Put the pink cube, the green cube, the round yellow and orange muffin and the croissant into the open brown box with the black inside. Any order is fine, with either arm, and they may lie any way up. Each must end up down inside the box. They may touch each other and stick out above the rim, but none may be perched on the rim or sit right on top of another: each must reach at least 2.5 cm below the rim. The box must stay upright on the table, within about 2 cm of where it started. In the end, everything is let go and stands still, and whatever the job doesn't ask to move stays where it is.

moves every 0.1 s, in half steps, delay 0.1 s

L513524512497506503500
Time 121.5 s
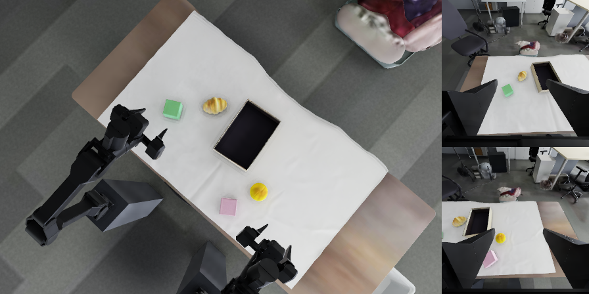C584 R542776213553561559574499433086 L451774301552561560576499435087

L528548523496512504500
L544578534493522507500
L553592542492526509500
L559604551492528512500
L561606552494528513500
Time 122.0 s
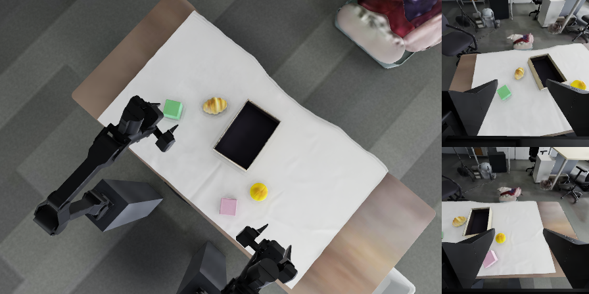C584 R542776213553561559574499433086 L461794310557568547564499423087

L564608552494530513500
L564608552494530513500
L562608553495530512500
L562608553495530512500
L559604551496528513500
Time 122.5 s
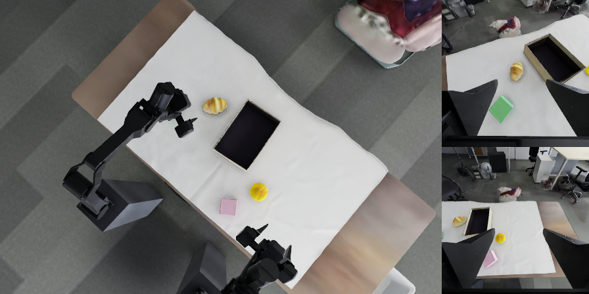C584 R542776213553561559574499433086 L477823323559576527542499409087

L556598548496526513500
L547582540498522511500
L539566532499518507500
L519534517500510503500
L507510507
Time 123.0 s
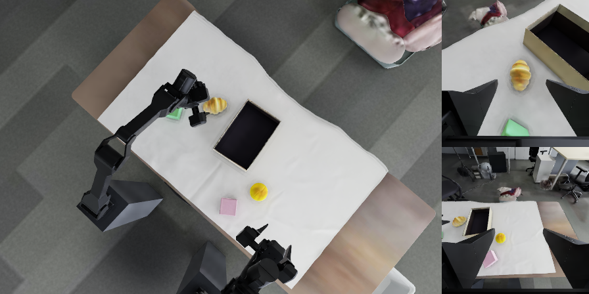C584 R542776213553561559574499433086 L487842331556582515526500403087

hold
hold
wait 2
L507510501
L517522499500498500500
L524542500500496500500
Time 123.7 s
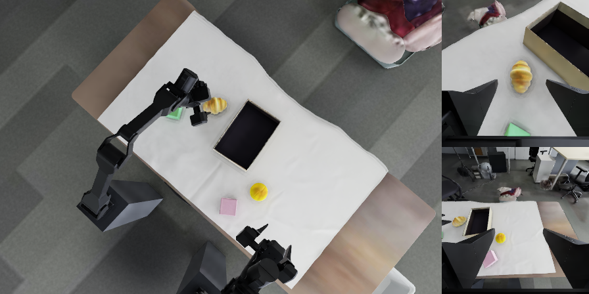C584 R542777213553561559574499433086 L489844331556581515526500403087

L530552503
L529554504
L524548506501498499500
L519538506
L516530506
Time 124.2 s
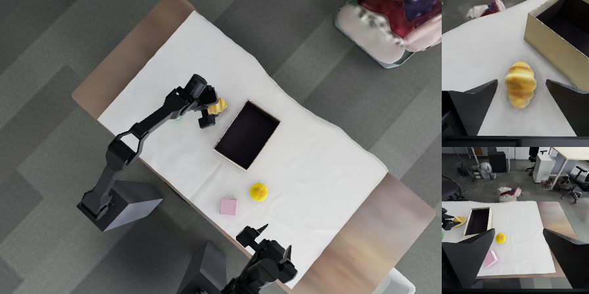C584 R542777213553561559574499433086 L495856331556581517528500404087

L507516504501500501460
L501504501501500501460
L500500500500500500460
L500500500500500500460
L500498500500500500460
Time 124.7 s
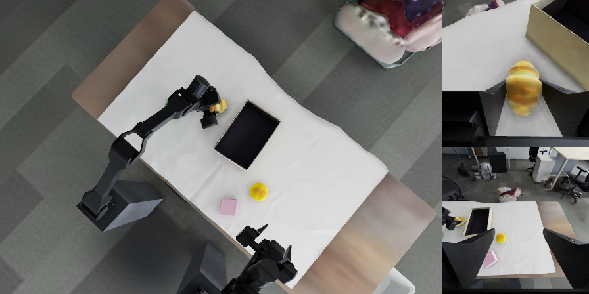C584 R542777213553561559574499433086 L496858332556581517528501404050

L500500500500500500460
L500500500500500500460
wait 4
L500480500
L501458499
L511426494
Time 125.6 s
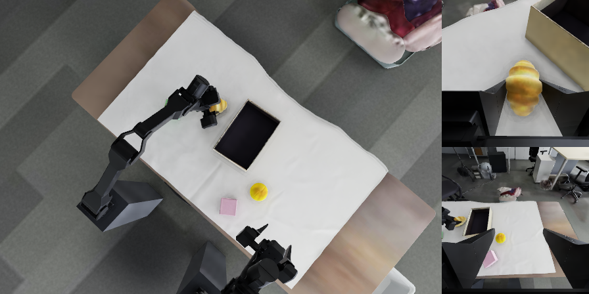C584 R542777213553561559574499433086 L496855332556581517528501404050

L520408486500498500490
L551414465500492500490
L579430445497486500490
L600460428499482499490
L604480426500480497490
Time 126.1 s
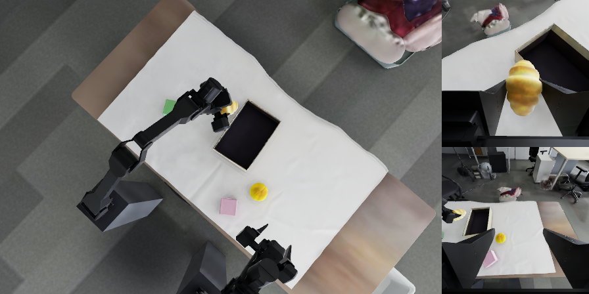C584 R542777213553561559574499433086 L511836322555581521535500406050

L602498425501478496490
L599498425501476493490
L583500435501478493490
L569500447503480494490
L548504465503486497490
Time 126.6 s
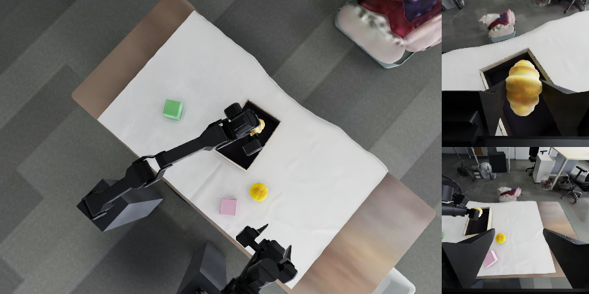C584 R542777213553561559574499433086 L533837305553579532552500414050

L534502474501490496490
L516502488
L504502496
hold
hold
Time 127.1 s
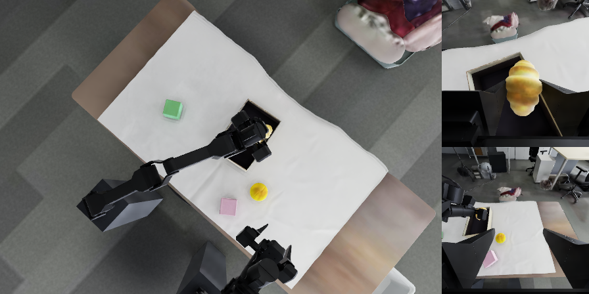C584 R542777213553561559574499433086 L538838302553578535556499417050

hold
hold
L501512501
L502526504499502501490
L501550501499502504490
L499564501497502506490
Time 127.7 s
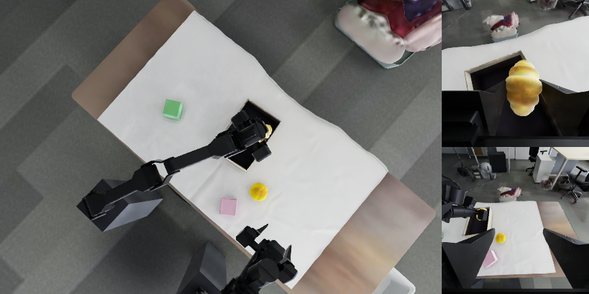C584 R542777213553561559574499433086 L538842303552578535555500417050

L500566500
L500560497496500504490
L500548500
L501534501
L501520499
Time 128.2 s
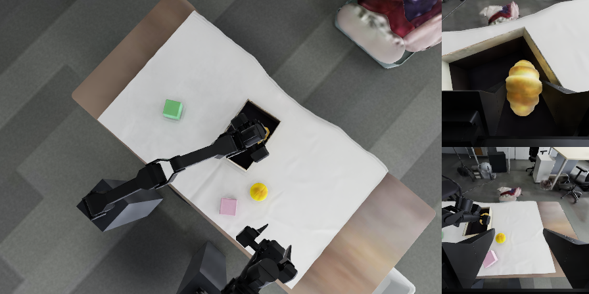C584 R542777213553561559574499433086 L537855303550580533555500417050

L500508497
hold
hold
L500500500499500501517
L500498500499500501517
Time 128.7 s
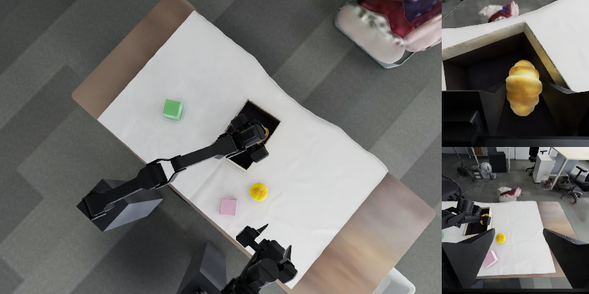C584 R542777213553561559574499433086 L537856303549580533555500417051

L500498500500500500517
hold
hold
hold
hold
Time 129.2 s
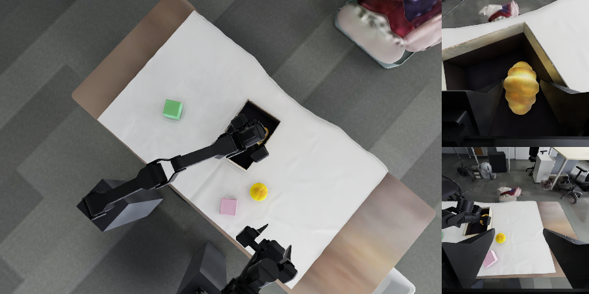C584 R542777213553561559574499433086 L537856302549580533555500417066

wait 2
R486524506496494504500 L500478500500500500506
R475548513490488508500 L500456500501500499506
R459576519485478511500 L489426503503498497511
R450590523484474512500 L479410505503494494508
R443606527480472514500 L441444514501484499506
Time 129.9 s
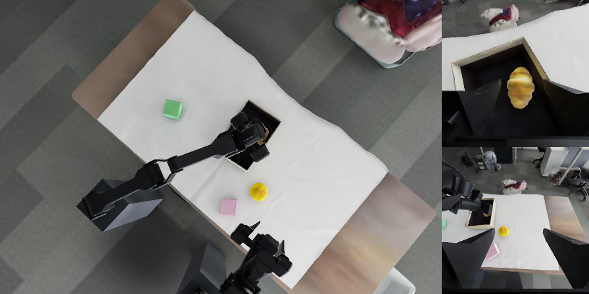C584 R535790216541570559582499443086 L536843303551579534556500417081

R441610530480470514500 L409480520500474500500
R439612529478468513500 L381506528497468503500
R439612529477468511500 L373506528499466501500
R439612529475470510500 L368502530500464500500
R441612527475470510500 L367504528500464500500
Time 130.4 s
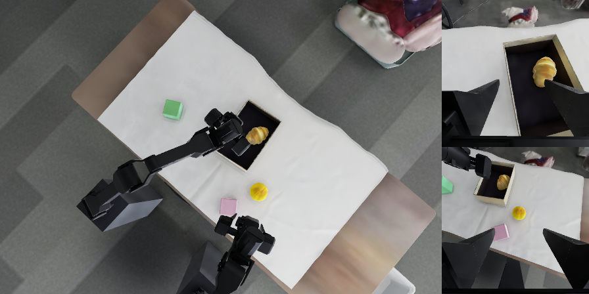C584 R520818223518584551594500467086 L508841310539579546576500435081

R443606527476470508500 L365504527501464499500
R448600525476472506500 L367504526501466499500
R456582519480478504500 L367502526503466500505
R464564516485482502500 L367502526504466498505
R482534508492490500500 L372504525504466498500
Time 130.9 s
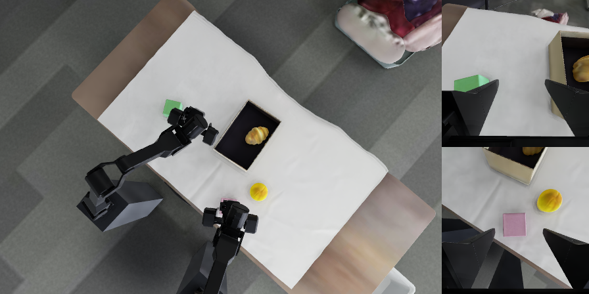C584 R508840228503593537599502487086 L474840316524578558592500461086

R493510505 L379502523504468498500
L399502520504474498500
L417502514504480498500
L456502507501490499500
L486502504
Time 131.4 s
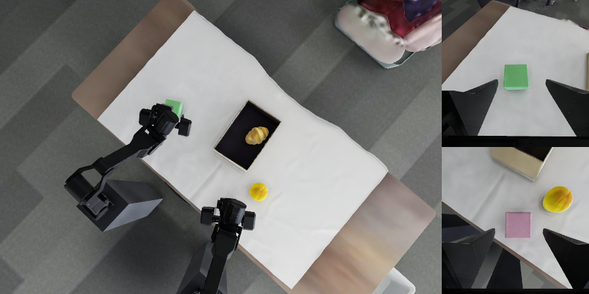C584 R507842228503593535599501489086 L451841321513576564598500481086

L501498501
hold
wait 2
R503512500503500500500
R500524500506500500500
R500540503
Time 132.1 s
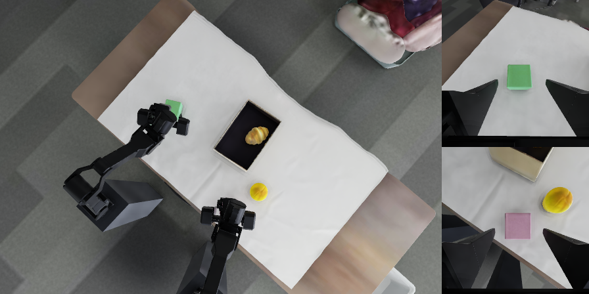C584 R508844229504593538599501489086 L451840321513576564598499481086

R500546506506500500500
R499548507
R500546508
R502536507
R500528506
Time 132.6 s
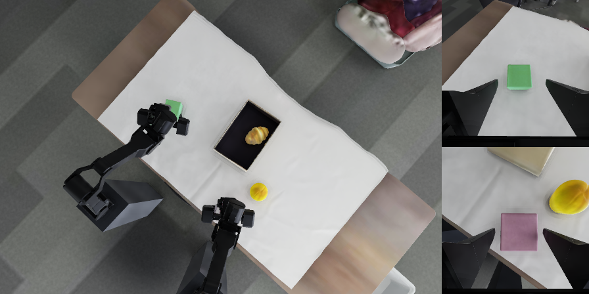C584 R507854230503592540599501490086 L451840321513576564598499481086

R500516503500500500460
R500506500500500500460
R500500500500500500460
R499500499500500500460
R499502499500500500460
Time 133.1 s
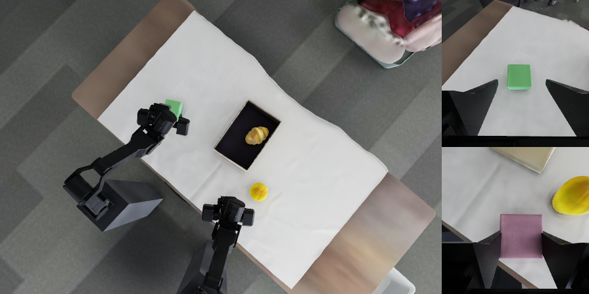C584 R508856231503592540599501490048 L451840321513576564598499481086

R499502499499502501460
R500500500500500500460
hold
hold
hold
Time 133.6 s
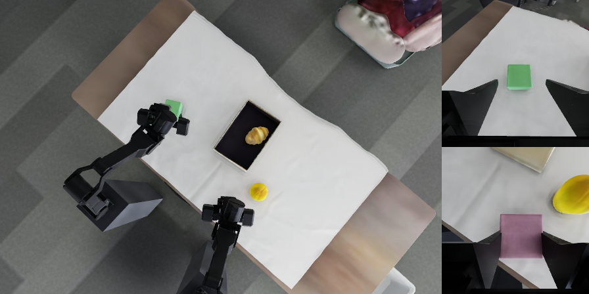C584 R507856231503592540599501489048 L451840321513576564598499481086

hold
R501478501
R500456503497502500490
R508428524497510500490
R512416543496516502490
R524424581497530503490
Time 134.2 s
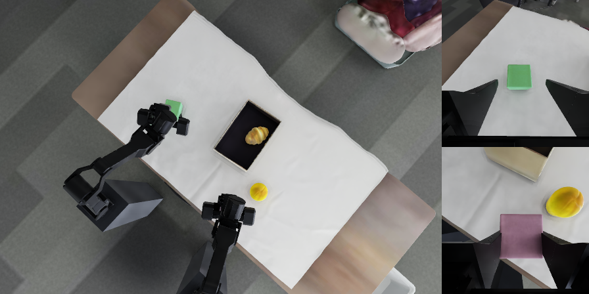C584 R509844235505592538599501484048 L451840321513576564598499481086

R533442607499542501490
R536462618501550501490
R535472617501552501490
R531486609501550501490
R532490602503548500490
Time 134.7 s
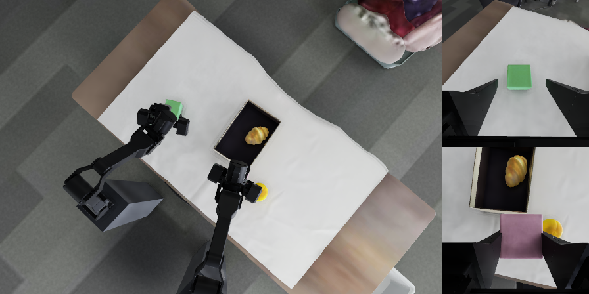C584 R516836263520593532584501445048 L451840321513576564598499481086

R527496586504542498490
R522498574504538498490
R516500554503528500490
R511502539503518500490
R507502519501508499490
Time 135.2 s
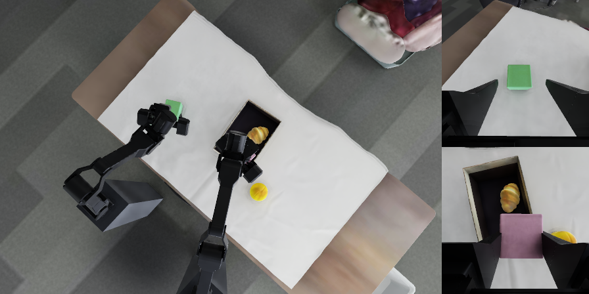C584 R521836280529592527565501424048 L451840321513576564598499481086

R505500507
hold
hold
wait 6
R500510500501502499490
R501520501503502497490
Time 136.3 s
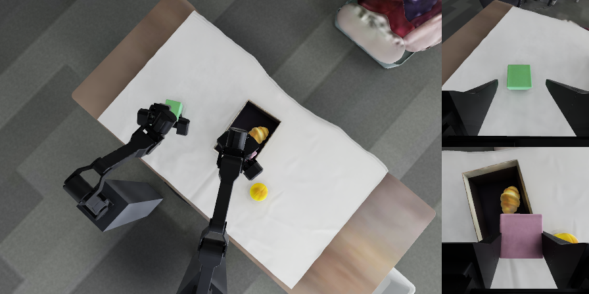C584 R521837281531591526564500423048 L451840321513576564598499481086

R503536500504502496490
R504542501504500496490
R503552500
R500554500
R500550500
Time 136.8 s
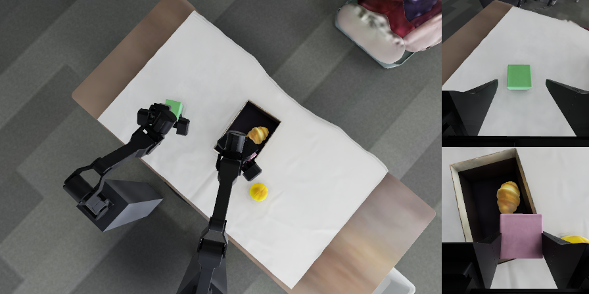C584 R522848281533590528563501423048 L451840321513576564598499481086

R500540500
R499530501
R500526500
R501516499
R501506499
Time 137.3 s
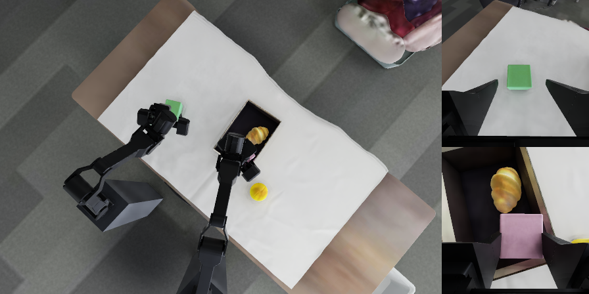C584 R522856281533590528563501423048 L451840321513576564598499481086

hold
hold
hold
R500500500500500500521
R500498500500500500521
R500498500500500500520
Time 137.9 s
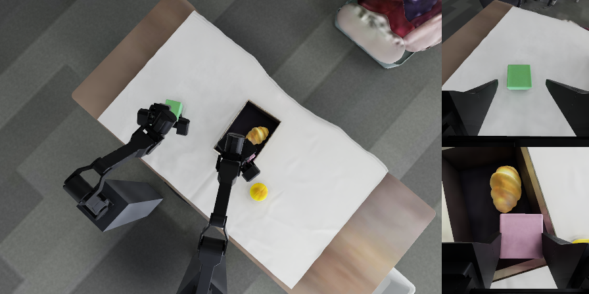C584 R522856281533590528564501423067 L451840321513576564598499481086

hold
hold
hold
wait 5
R500478500501500499506
R500454500501500499506
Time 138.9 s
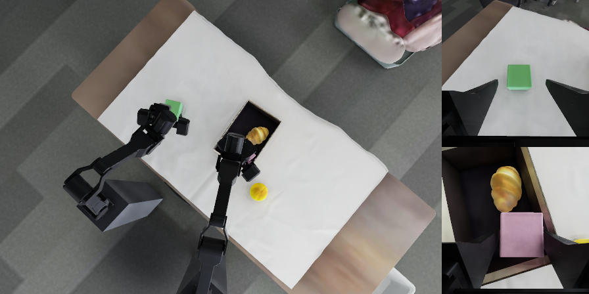C584 R522855280533590528564501423069 L451840321513576564598499481086

R509434481501490499511
R516430458501480499507
R526460424499464499507
R534488402499454499500
R538504383498450496500
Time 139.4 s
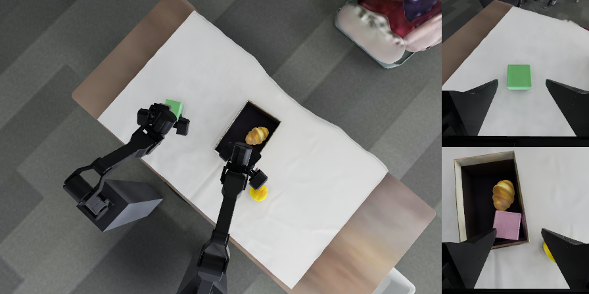C584 R527842267527590535579501439080 L451840321513576564598499481086

R537506378503448494500
R531504391508454494505
R526504405508462494505
R516502431507474495500
R512502451505480497500
